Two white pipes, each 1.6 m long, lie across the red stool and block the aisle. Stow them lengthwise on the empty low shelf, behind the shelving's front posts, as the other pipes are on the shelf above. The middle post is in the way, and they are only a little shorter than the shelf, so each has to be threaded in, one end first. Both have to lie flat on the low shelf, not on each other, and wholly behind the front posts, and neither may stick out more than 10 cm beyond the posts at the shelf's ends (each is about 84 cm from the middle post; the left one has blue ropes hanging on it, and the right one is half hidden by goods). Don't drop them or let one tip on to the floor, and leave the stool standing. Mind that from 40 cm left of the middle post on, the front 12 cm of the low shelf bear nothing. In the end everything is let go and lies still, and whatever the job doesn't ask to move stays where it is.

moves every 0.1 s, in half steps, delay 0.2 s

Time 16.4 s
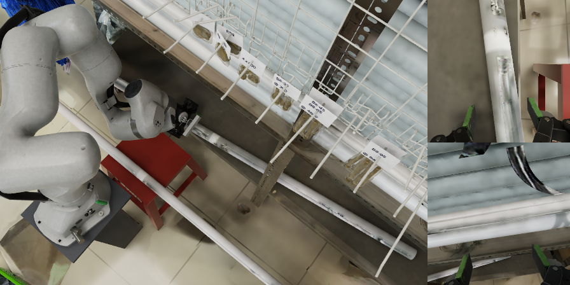C572 R636692236552556565577502436088e498661141 L481856385549587498448528419077e403711388

L394502563508494522500
L392506565509494524500e525462502
L394508566511494525500
L398508565509492524500
L402510561509494524500
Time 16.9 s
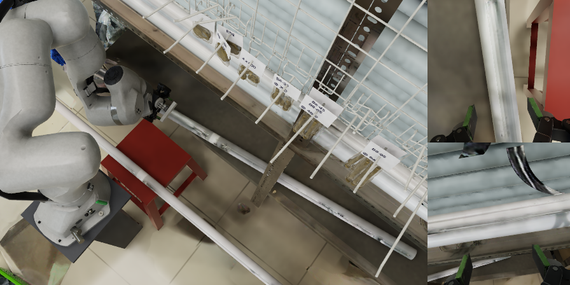C572 R636692236552556565577502436088e498661141 L451857403532594509448525419077e401700388

L412510551508494519500
L425508545506496516500
L448506531505496512500
L458504525503498510500
L481502511
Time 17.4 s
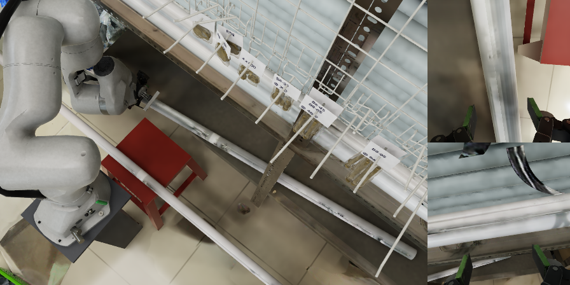C572 R636692236552556565577502436088e498661141 L428859418514597517448522418077e406697388

L494502502
L499502496
L497502497
hold
hold
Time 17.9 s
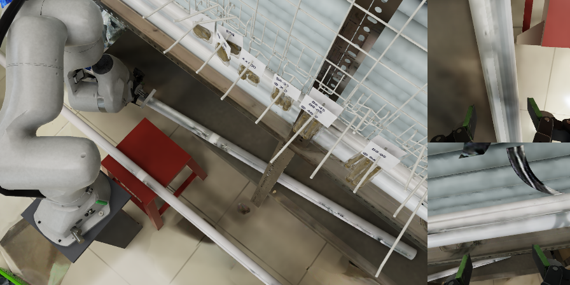C572 R636692236552556565577502436088e498661141 L425859420511598519447522418077e408697388

hold
L500500500500500500460
L500500500500500500460
L502500499500500500460
L502500499500500500460
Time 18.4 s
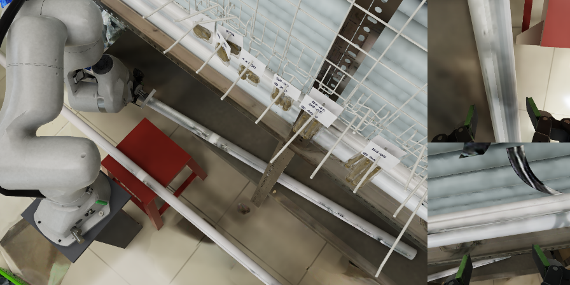C572 R636692236552556565577502436088e498661141 L424859420511598519447522418069e408697388

L499500498500500500460
L499500498500500500460
L499500498500500500460
L499498498
L503484497502500499490
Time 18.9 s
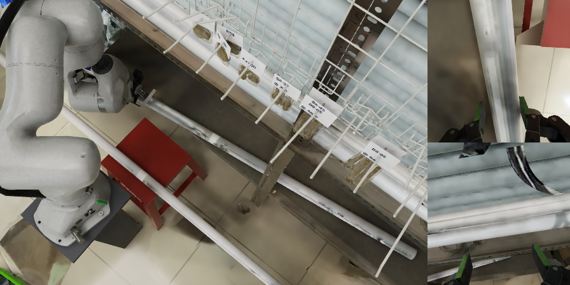C572 R636692236552556565577502436088e498661141 L424859420511598519447522418054e407697388

L505468496
L515460493500500494490
L519464492499502493460
L536480483498502491460
L543488477497502490460
L564492467494504487490
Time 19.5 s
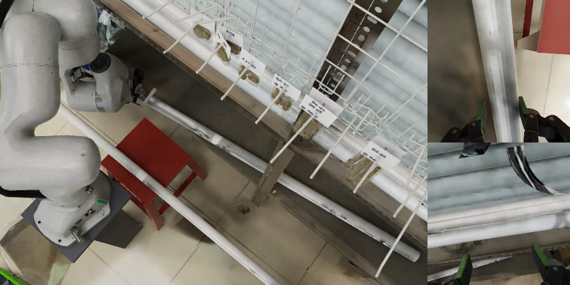C572 R636692236552556565577502436088e498661141 L427853418514597518448523418050e406692388

L571492464493504485490
L580494456490504482490
L591496452490506479490
L595496449490506479490
L590498448489506481490
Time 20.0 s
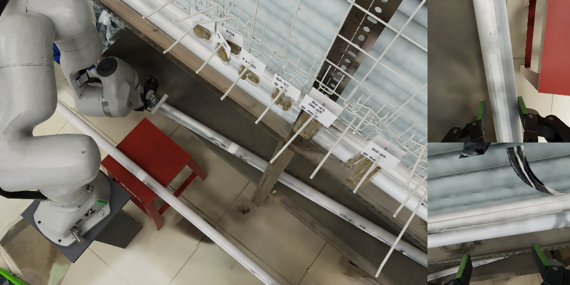C572 R636692236552556565577502436088e498661141 L442852409525596512447524419049e404692388

L591496447488506479490
L592496448486506478490
L587496451488504479490
L581498450487504482490
L573496457489504483490
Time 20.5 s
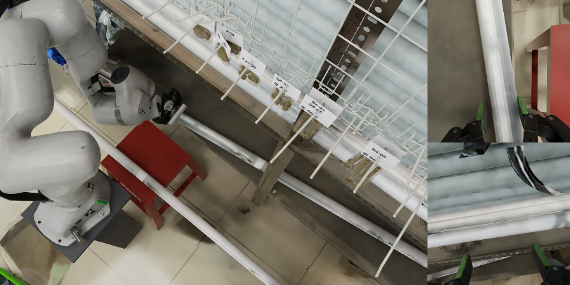C572 R636692236552556565577502436088e498661141 L469852392544590498446525419049e399700388

L563498463488504486490
L544498478491502489490
L535496489492502491490
L532496507498502491490
L531498521499504490490
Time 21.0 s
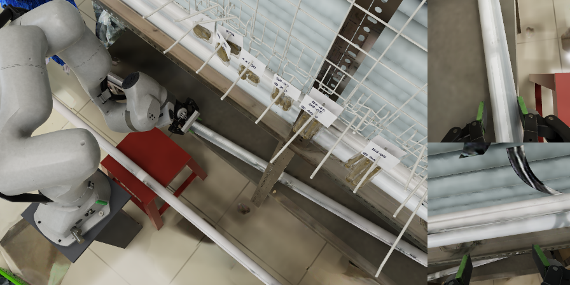C572 R636692236552556565577502436088e498661141 L484852382554583488446523419049e396708387

L535498538502504490490
L544498552505504490490
L557498567507504489490
L567500574508506488490
L565502574507508489490
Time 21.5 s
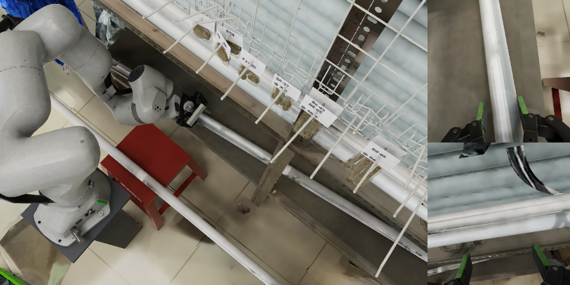C572 R636692236552556565577502436088e498661141 L492851389559579487445528421049e393713386

L555502569506506492490
L544504552503504495490
L539506543502502496490
L528512526
L518514521
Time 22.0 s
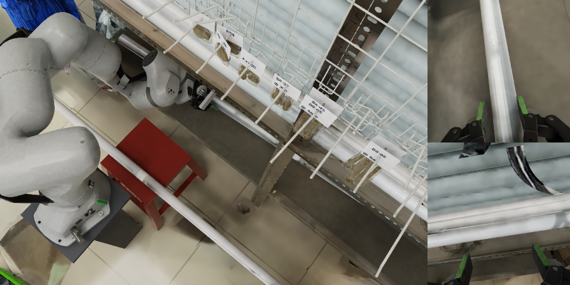C572 R636692236552556565577502436088e498661141 L507852407565575489444538427049e397722385

L509510511
L505502506
hold
hold
hold
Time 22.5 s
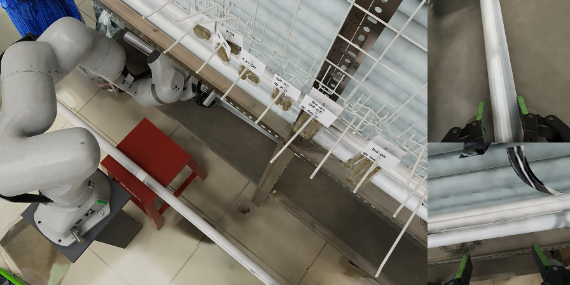C572 R636692236552556565577502436088e498661141 L510854410566574488444538427049e399726384

L501500502500500500522
L501500502500500500522
L501500502500500500522
L500502497500500500515
L490488503500500500505
L479472510
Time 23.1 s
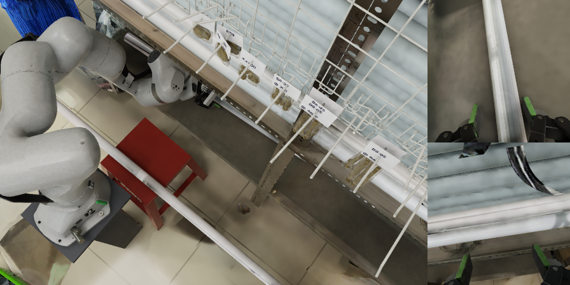C572 R636692236552556565577502436088e498661141 L510854410566574488444538427068e398725385

L464452510
L454446502502500499500
L454458486501500502500
L455474475e478450505
L455488456501500510500
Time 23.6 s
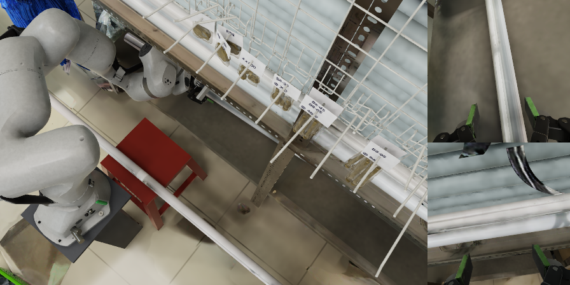C572 R636692236552556565577502436088e498661141 L503845412566575489444539427070e393717386

L449490446499498514500
L435492429498498520500
L423494421497498521500
L409492414494502524500
L408486415491506523500
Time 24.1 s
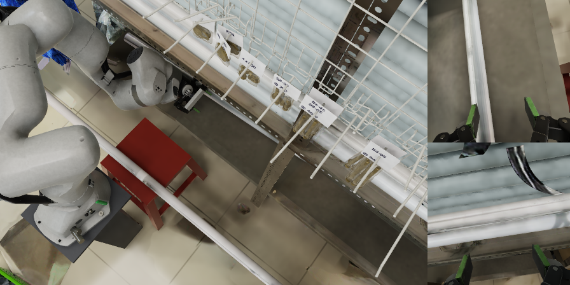C572 R636692236552556565577502436088e498661141 L489843399557581489441532426070e392703387

L402484423487508522500
L396484423486510520500
L393490426481506518500
L394492427479504515500
L394496430476500509500e432478479
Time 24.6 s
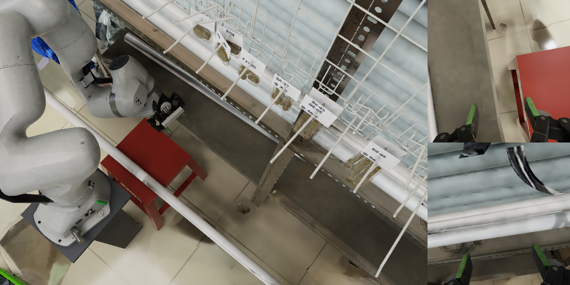C572 R636692236552556565577502436088e498661141 L467840380541588478433514427070e394686386

L392496431474500506500e413488474
L395502434473496502500
L403506438474496501500
L426514447480494498500
L443520454483492499500
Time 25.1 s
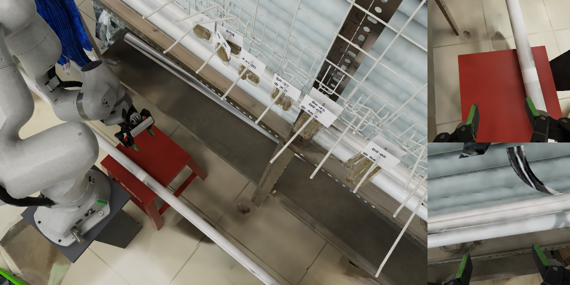C572 R636692236552556565577502436088e498661141 L437840360534584457433489427070e377681380

L457522468487492498500
L465518474489494496500
L484508487495498497500
L496500495
hold
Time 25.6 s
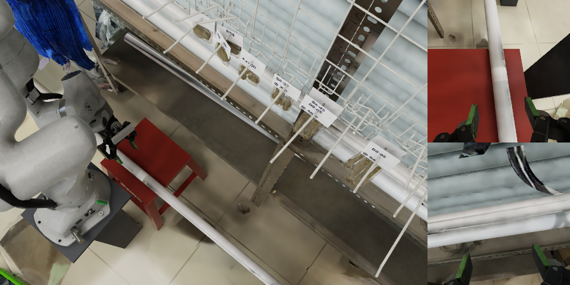C572 R636692236552556565577502436088e498661141 L424844350538577449437481425070e365685375

hold
hold
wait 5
L509516489500500500507
L516532479500500500507
L529558463501500502505
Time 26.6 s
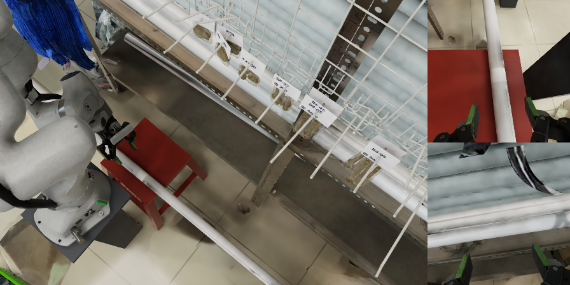C572 R636692236552556565577502436088e498661141 L424844350538577448437481425071e365687375

L532572457
L529564463
L522552474
L514534483
L513530481
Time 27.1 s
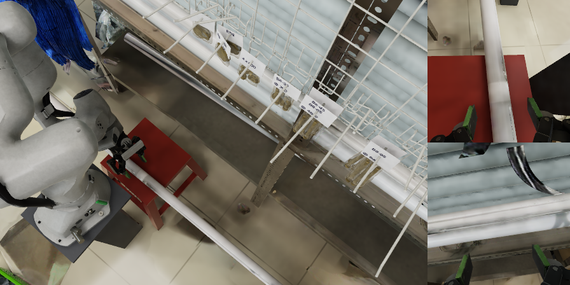C572 R636692236552556565577502436088e498661141 L431858340537577449437481425077e370701380

L509520489
L502510499
L498500504
hold
hold
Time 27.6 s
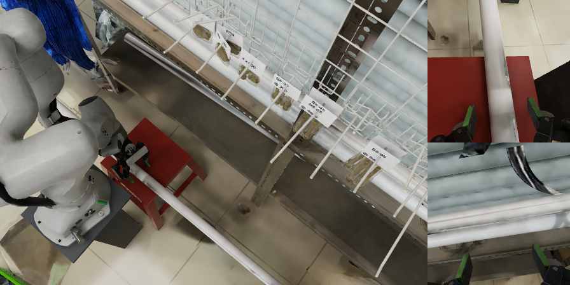C572 R636692236552556565577502436088e498661141 L433862338537578449437481425077e372708381

hold
hold
hold
L500500500499498498460
L500500500499498498460
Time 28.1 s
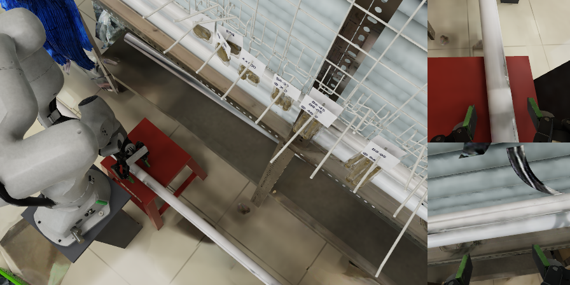C572 R636692236552556565577502436088e498661141 L433862338537577449437481425077e372708380

L500500500500500500460
L502500499500500500460
L502500499498500501460
L499500498498500501460
L499500498500500500460
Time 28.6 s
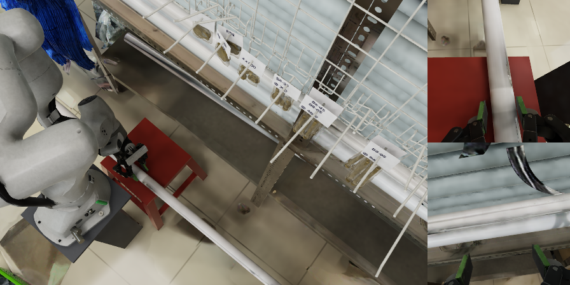C572 R636692236552556565577502436088e498661141 L433862338538577449437481424047e371708380

L499500498500500500460
L499490498
L500478500
L504462505
L509450511
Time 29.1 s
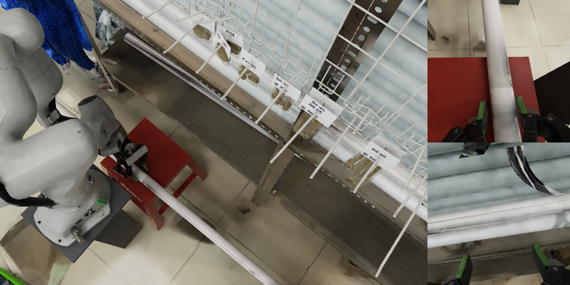C572 R636692236552556565577502436088e498661141 L433862338538577449437480425047e372707380

L513454515
L516460516
L511478509
L505490503
hold
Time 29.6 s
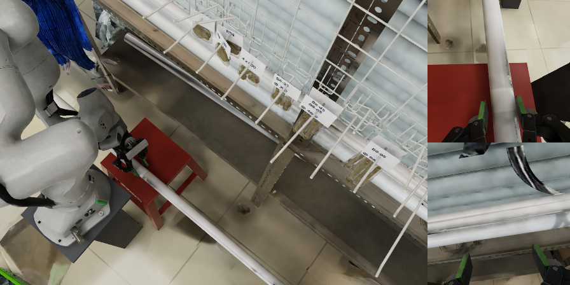C572 R636692236552556565577502436088e498661141 L434853340538577449437480425046e372698381

hold
L503496500
L503496500
L503496500
hold
hold
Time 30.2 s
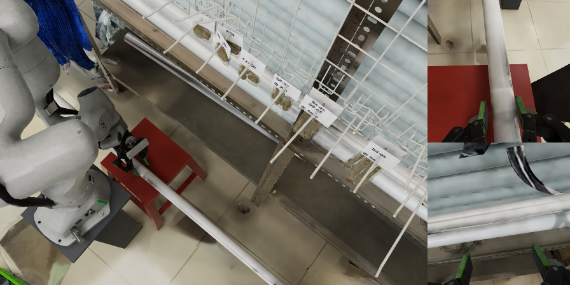C572 R636692236552556565577502436088e498661141 L435852341538577449437480425046e372698381

hold
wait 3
L483496504
L467490510498498501490
L438484516498494501490
L426480518498492501490
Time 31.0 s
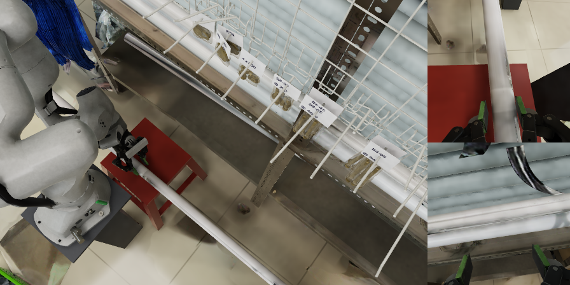C572 R636692236552556565577502436088e498661141 L433851341538577449438480424046e370696379

L404478523500492500490
L393478528499492498490
L380480531499490498490
L378482532499488498490
L381486532500488500490
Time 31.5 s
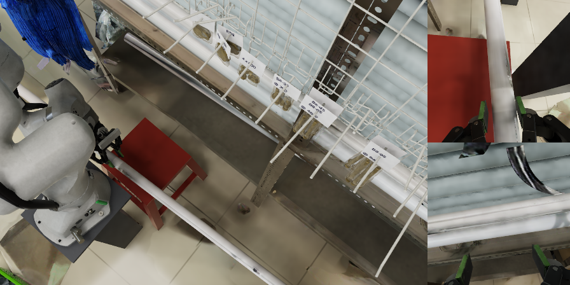C572 R636692236552556565577502436088e498661141 L410846348541577451444479420045e357686369

L382486534500490500490
L382488537500492500490
L379488536500490497490
L379490536503488497490
L380492538503488497490
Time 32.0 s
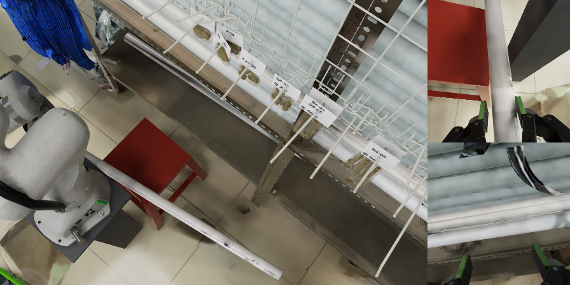C572 R636692236552556565577502436088e498661141 L378842356546577456452479415045e344679354

L383494541505488496490
L384496548506488495490e466530453
L391500550510486494490e461540447
L398504547513484494490
L424504546515488493490
